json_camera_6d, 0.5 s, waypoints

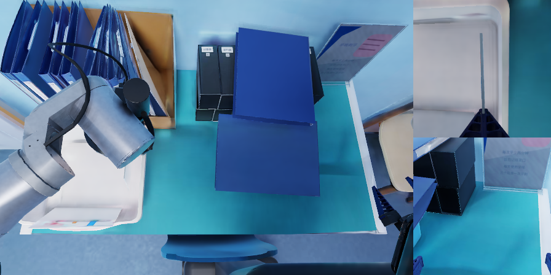R 489 124 665, -26 -79 56, 97 -20 16, 103. L -195 25 619, -20 13 97, 98 5 20, 2. Camera 844, 8 -34 -94
{"right": {"position": [0.489, 0.124, 0.665], "rotation": [0.012, -0.584, -0.812, 0.966, -0.204, 0.161], "gripper": 0.103}, "left": {"position": [-0.195, 0.025, 0.619], "rotation": [0.022, -0.991, 0.135, 0.979, 0.049, 0.198], "gripper": 0.002}}

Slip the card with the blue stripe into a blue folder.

{"right": {"position": [0.489, 0.124, 0.665], "rotation": [0.012, -0.584, -0.812, 0.966, -0.204, 0.161], "gripper": 0.103}, "left": {"position": [-0.188, 0.009, 0.595], "rotation": [0.025, -0.991, 0.134, 0.984, 0.048, 0.170], "gripper": 0.000}}
